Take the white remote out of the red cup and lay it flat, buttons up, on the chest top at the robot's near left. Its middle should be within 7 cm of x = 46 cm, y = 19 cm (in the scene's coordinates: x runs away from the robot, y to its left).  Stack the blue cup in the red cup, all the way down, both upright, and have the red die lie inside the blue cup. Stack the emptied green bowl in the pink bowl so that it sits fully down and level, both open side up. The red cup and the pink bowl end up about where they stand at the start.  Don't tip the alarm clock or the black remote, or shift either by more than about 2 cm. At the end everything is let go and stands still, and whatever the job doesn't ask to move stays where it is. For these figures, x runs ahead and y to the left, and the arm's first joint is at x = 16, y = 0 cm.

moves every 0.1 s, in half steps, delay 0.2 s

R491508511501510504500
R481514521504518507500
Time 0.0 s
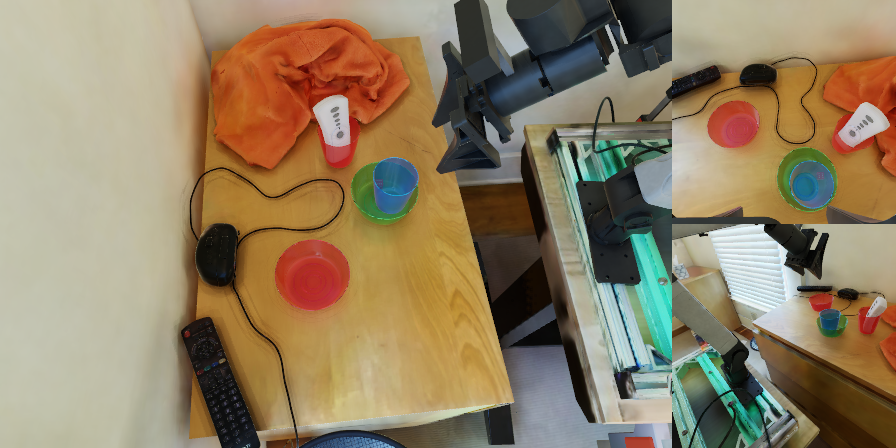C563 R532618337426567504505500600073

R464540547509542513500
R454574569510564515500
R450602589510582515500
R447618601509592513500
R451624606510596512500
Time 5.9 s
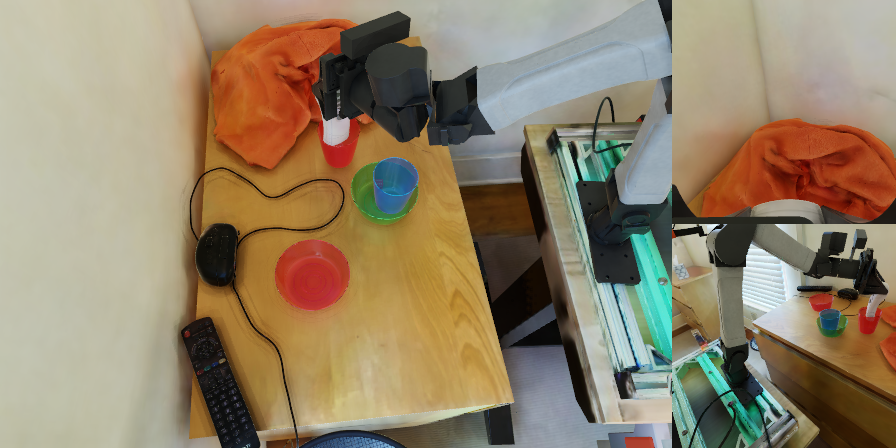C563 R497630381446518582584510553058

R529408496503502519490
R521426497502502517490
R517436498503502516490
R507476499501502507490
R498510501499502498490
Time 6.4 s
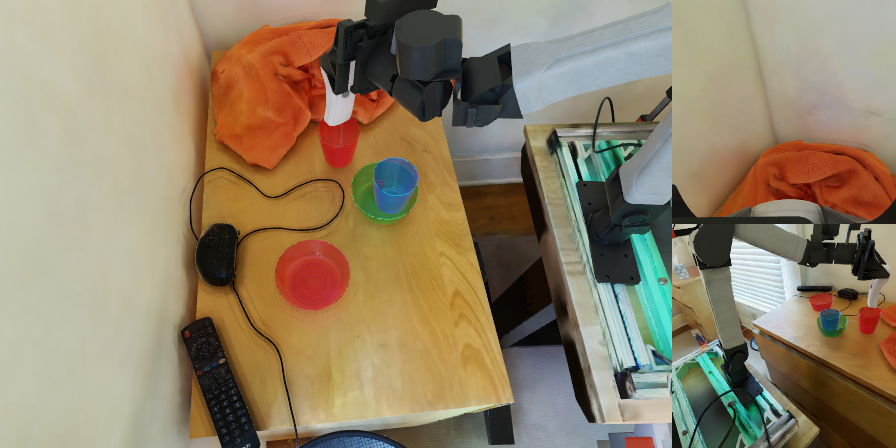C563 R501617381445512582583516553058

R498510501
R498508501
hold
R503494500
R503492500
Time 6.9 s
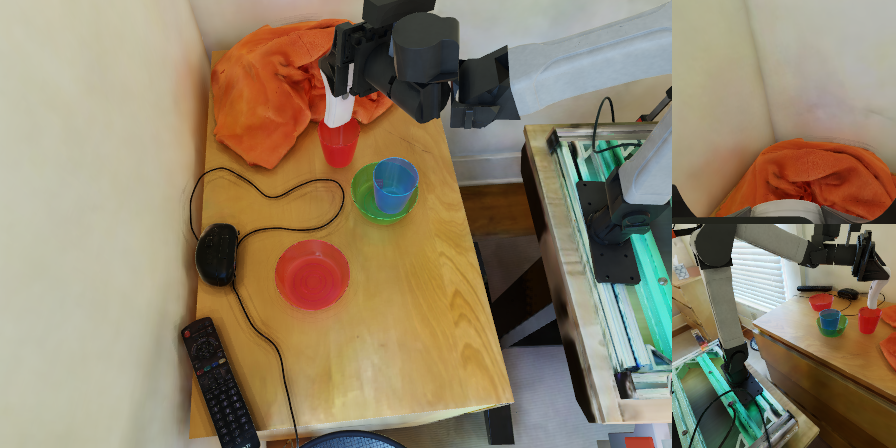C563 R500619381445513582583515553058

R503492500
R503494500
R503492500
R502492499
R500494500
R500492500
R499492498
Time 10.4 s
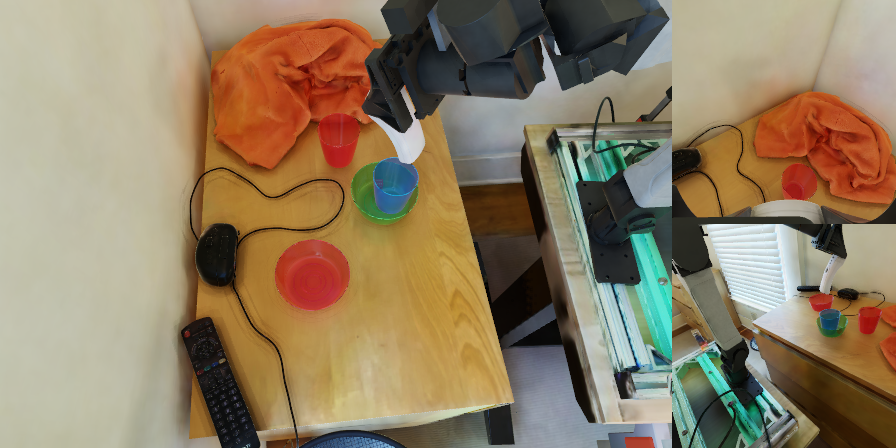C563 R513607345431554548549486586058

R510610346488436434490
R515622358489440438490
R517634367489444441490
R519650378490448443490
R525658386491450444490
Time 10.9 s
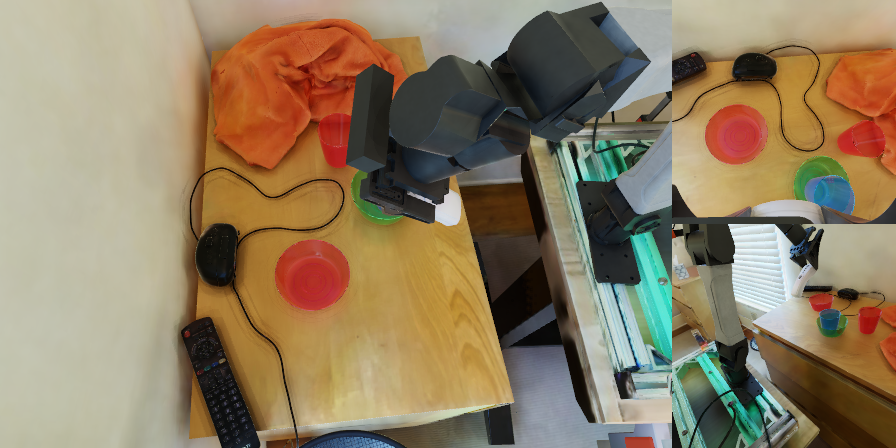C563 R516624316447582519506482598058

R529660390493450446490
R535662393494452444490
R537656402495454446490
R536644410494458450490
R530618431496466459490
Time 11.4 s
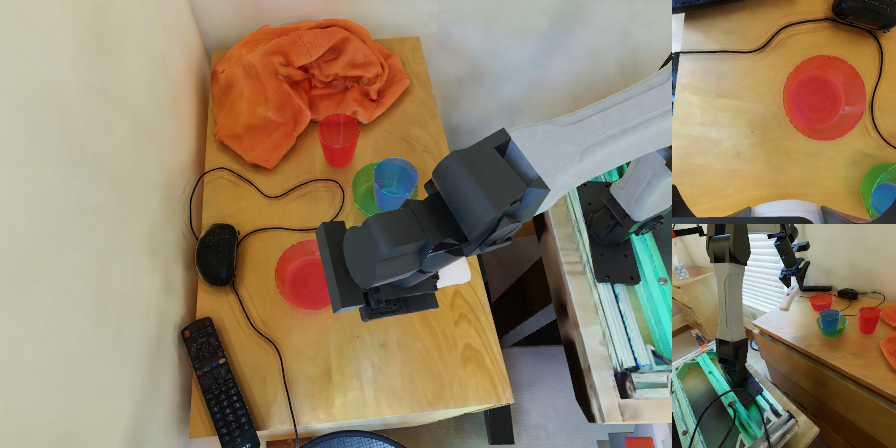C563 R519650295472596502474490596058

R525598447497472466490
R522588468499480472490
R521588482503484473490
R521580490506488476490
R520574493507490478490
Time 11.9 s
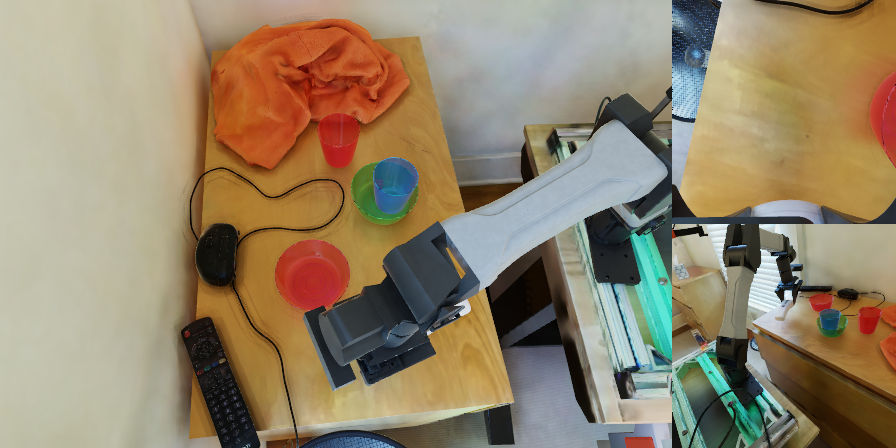C563 R521664286487599497461498592058

R522558494506492482490
R520546496504492486490
R521538497504492486490
R523538499504494486490
R521538497504494486490
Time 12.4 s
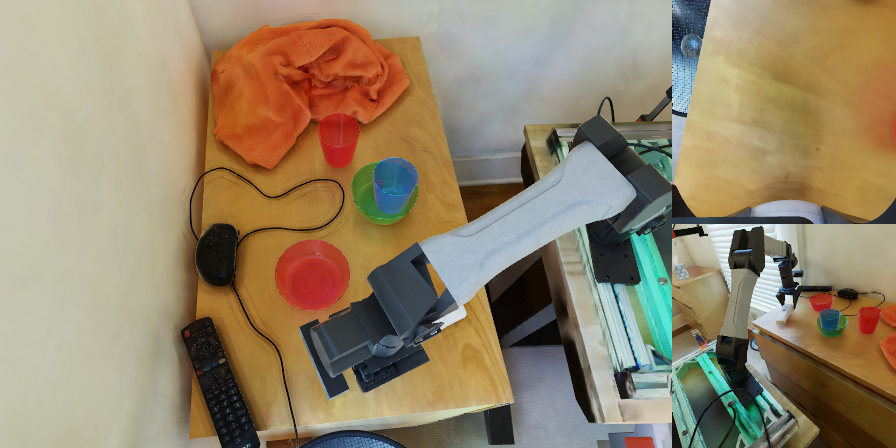C563 R521670285492600498459499591058

R521538497504494486490
R519534497504494489490
R513522500502496493490
R508510501
R508510503
R507508502
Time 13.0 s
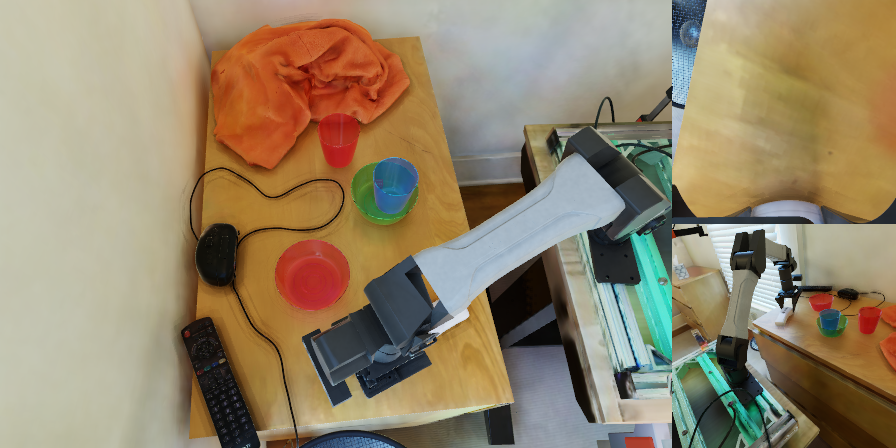C563 R523673284496600498457500590058

R508508503
R505508503
R507508505
R505508503
R504504502
R504504502
R504504502
R503504503502500499517
R504504502502500499517
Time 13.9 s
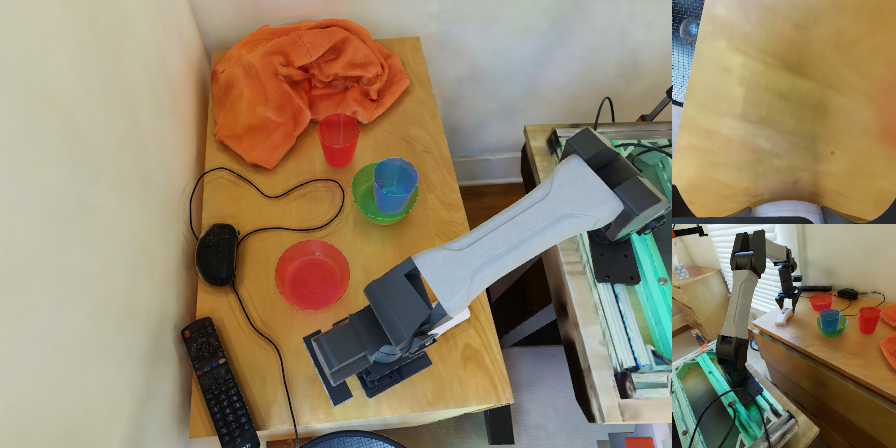C563 R523674284497600499457500590058

R503504503502500499517
hold
R493492498
R493494498
R493494498
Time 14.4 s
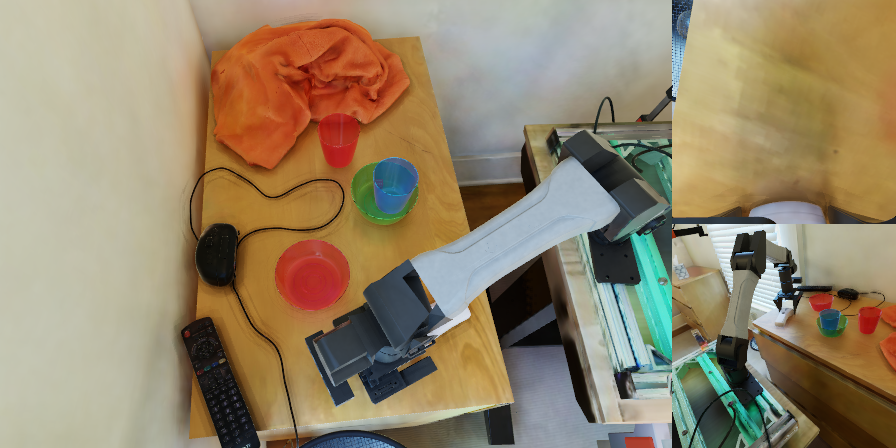C563 R524675285498600500457500590075

R489454496497500508500
R486414493493500514500
R483384493493500517500
R475360493490502522500
R471366522490510535500
R469388553491520545500
R480406602496534551500
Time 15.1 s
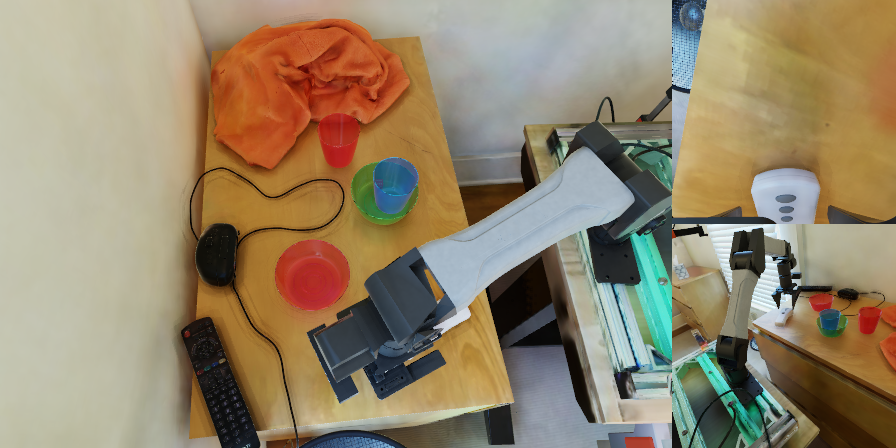C563 R526665286500600500457500590075

R484422646502548551500
R489428668505554551460
R491426669506556556460
R494426661506552556469
R499426654506552553491
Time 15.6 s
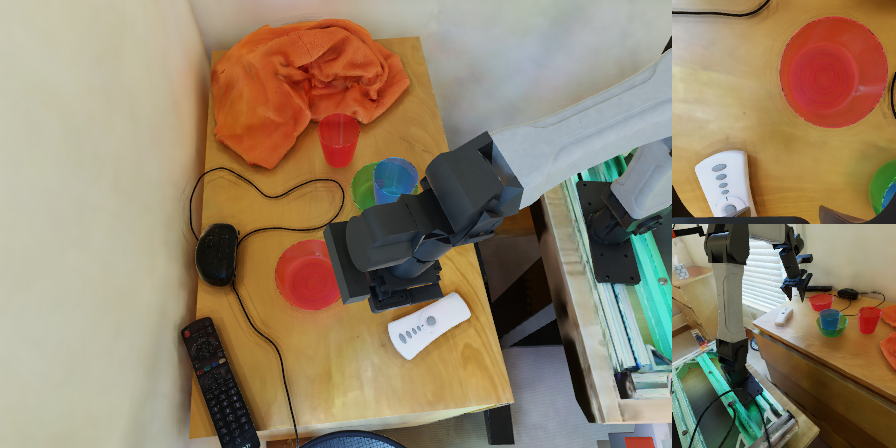C563 R522651310466594502483492598038

R500436632504544544507
R502444612504538539500
R501458578504528529500
R505464554503520521500
R502492533501512507500
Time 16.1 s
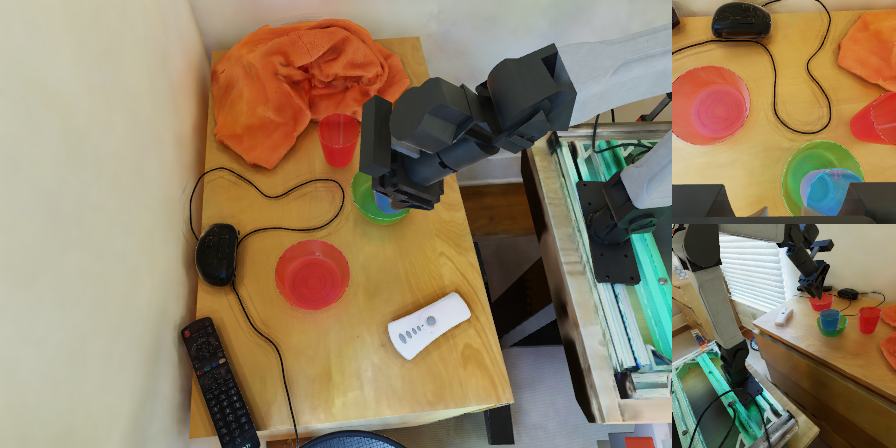C563 R521643335444581517512488599029

R500514521502510499500
R499512514502508499500
R499510514500506500500
R499500511500506503500
R499494511501506504500
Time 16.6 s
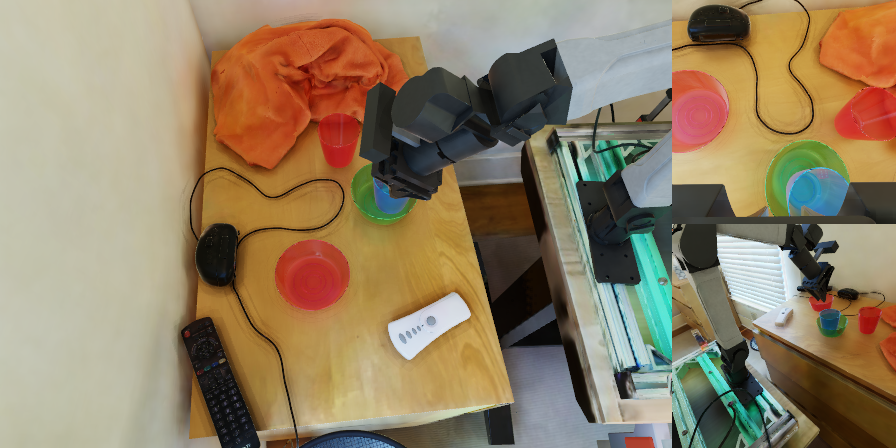C563 R522645338446582519515487598029

R498494513500506506500
R498494513500506506500
R501494510500506503500
R501492507
R500492503
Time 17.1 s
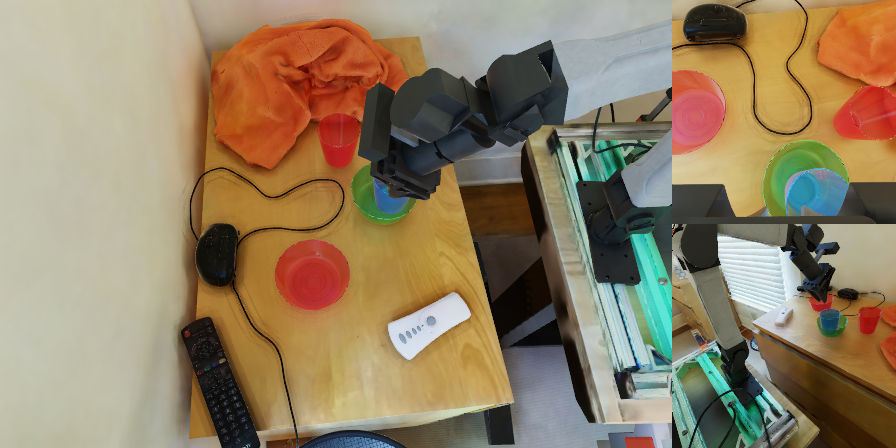C563 R521645339445581519517488598029

R498492501
R498492501
R500492500
R500492500
R500492500
R500492500
R500492500
R498494501
R498496501
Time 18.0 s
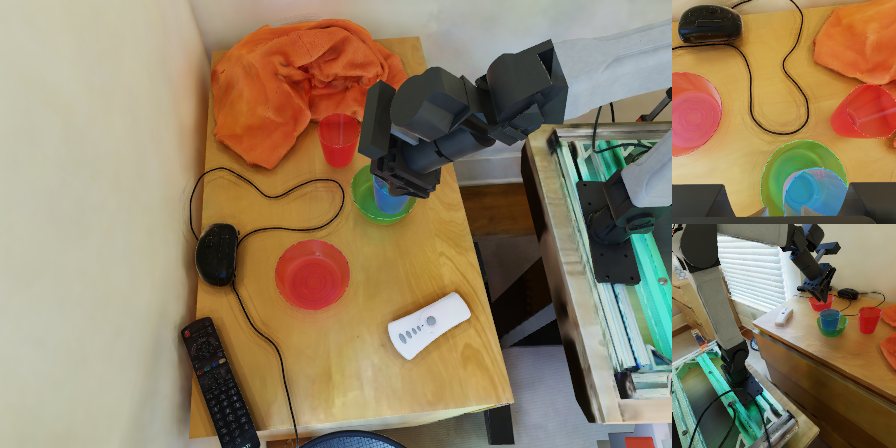C563 R522645339445581520518488598029

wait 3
R498506501500500497500
R501514504
R501530504501502492500
R501544504501500486500
R501556502500500482500
R503564500500500479500
R503554500500500484500
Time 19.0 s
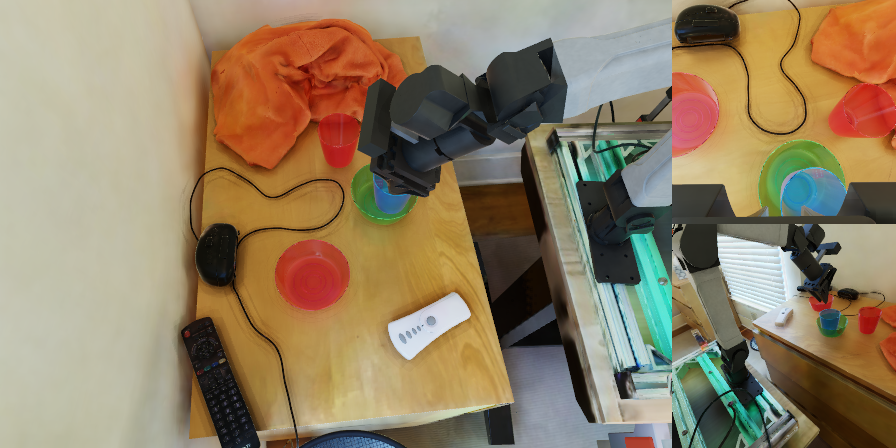C563 R522647340447582521519487597029

R500540500501500489500
R500530500501500492500
R500528500501500492500
R500526500499500493500
R500524500499500493500
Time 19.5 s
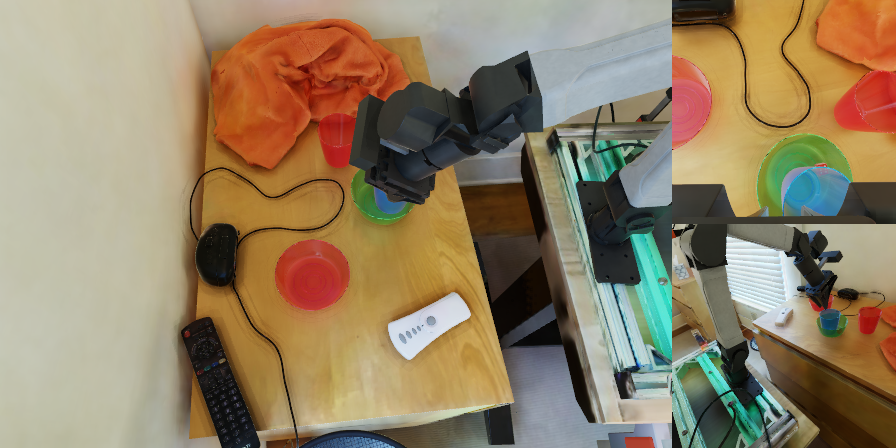C563 R522651340451585521518486597029

R500524500499500493500
R500524500500500494500
R500518500
R500510500
R500506500
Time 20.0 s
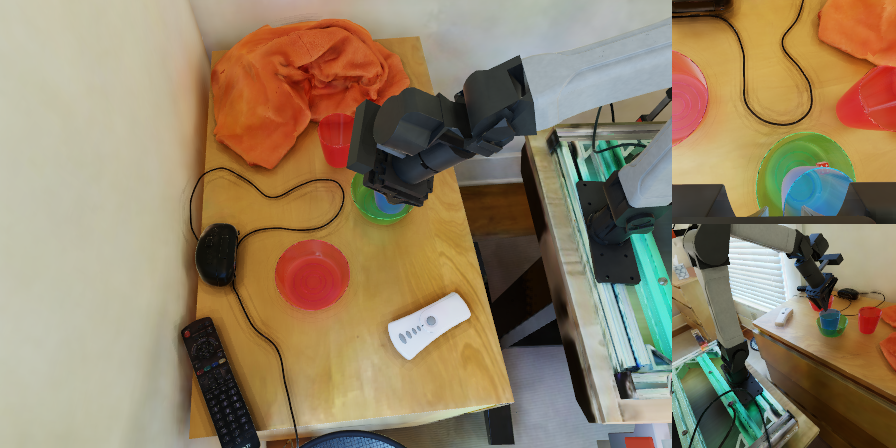C563 R522654340454586521518486597029

R500504500
R500504500
hold
hold
R503504500
R503504500
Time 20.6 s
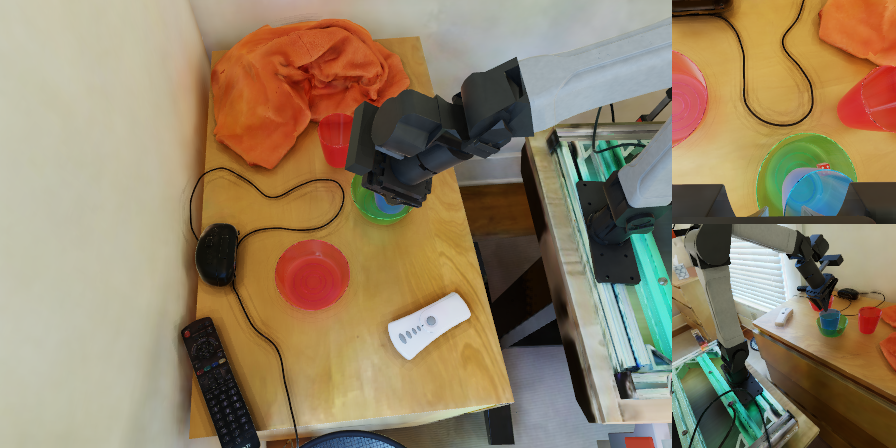C563 R522654340453586521518486597029

R503504500
R504504499
R504502499
R502502499
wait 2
R502500499499500498472
R500500500499500498472
R499500498500500500487
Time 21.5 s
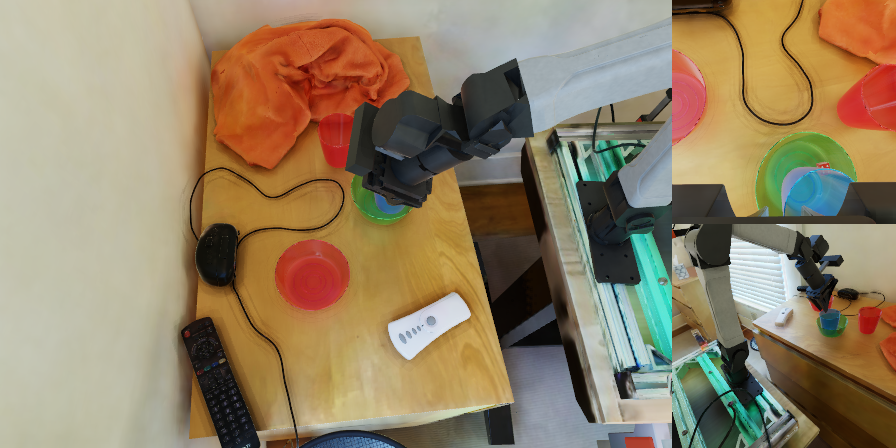C563 R522654340454586521518486597014

hold
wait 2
R499458498499500511499
R497418500500500524499
R500380500500500537499
R501350502500500545499
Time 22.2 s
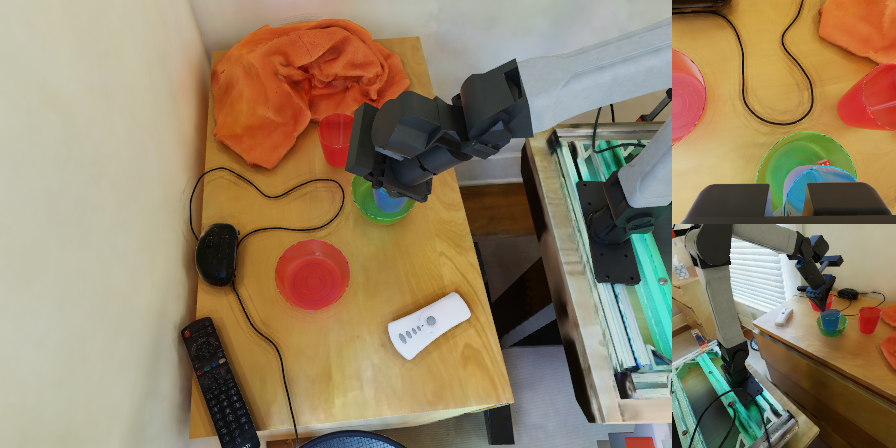C563 R522654340453586521518486597002

R484376522500504524499
R464416544498508501499
R428432578498514489499
R409436597497516484499
R408448595498514489499
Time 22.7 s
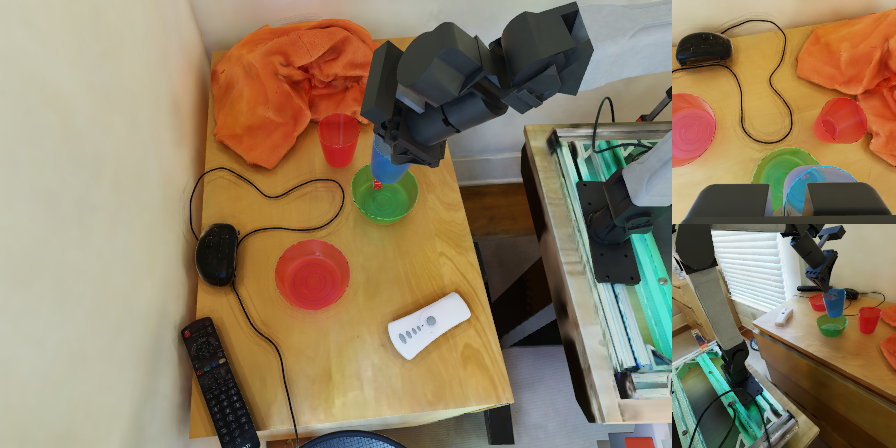C563 R518634347448582524525488596002

R414462585499512496499
R441478557500506497499
R458488537
R479486518
R489480509
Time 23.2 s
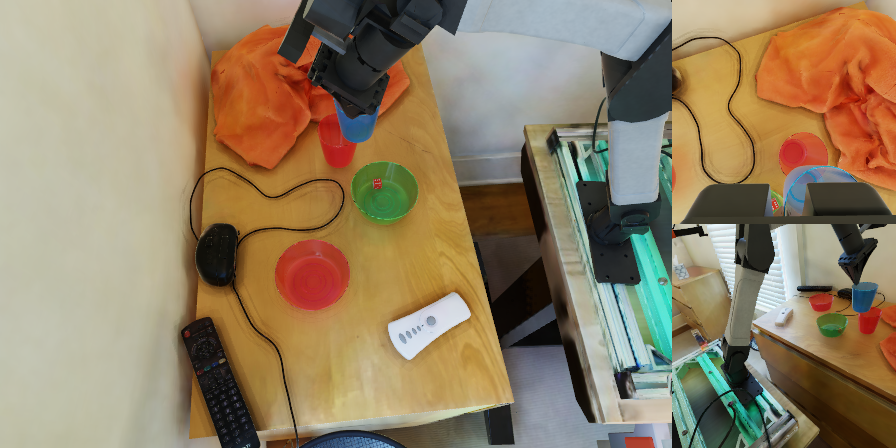C563 R504631363460587528535486593002

R494478505
R494480505
R495482504
R495482504
R495486504
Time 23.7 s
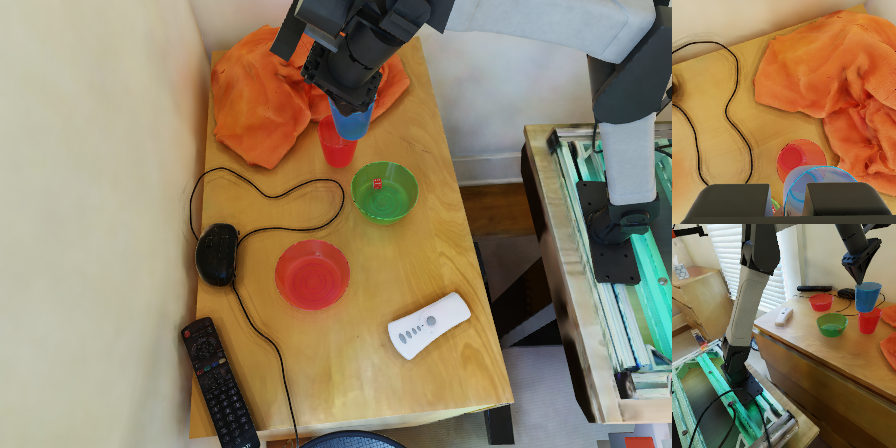C563 R503630363459587529534486593002

R497492503
hold
hold
hold
hold
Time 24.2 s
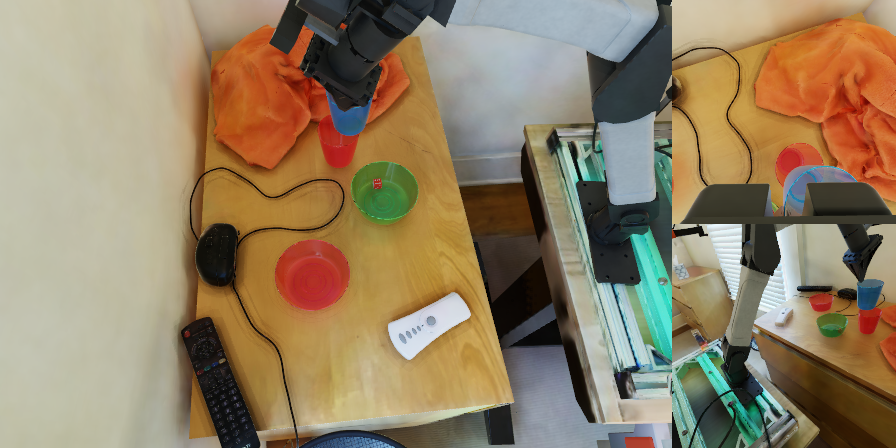C563 R502629364458586528533486593002

R498476504503502516499
R495454507505502533499
R498468507505502533499
R505480506504502526499
R503526503501502507499
R503572500496502490499
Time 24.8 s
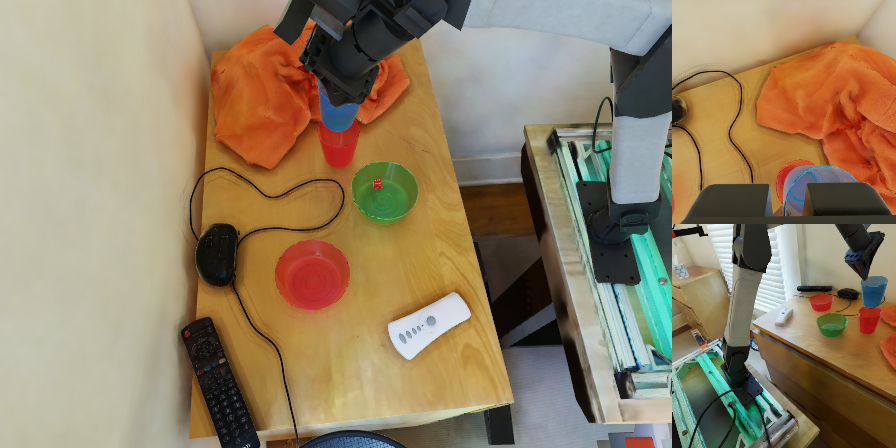C563 R499627366446579530535489593002

R502598499493500480499
R497614500493500477499
R502606499493502477499
R506586498494502481499
R509556498497502487499
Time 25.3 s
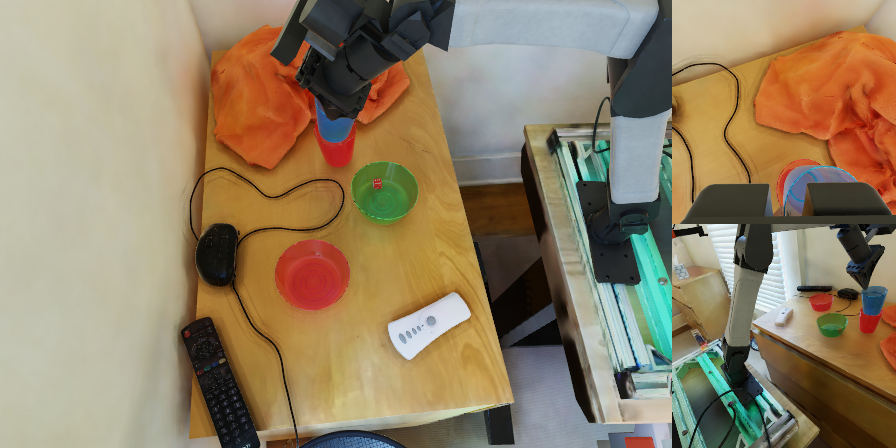C563 R497641366452583529535488593002

R509540498498502491499
R509532498498502494499
R509532498498502494499
R509530498498502494499
R509528498498502494499
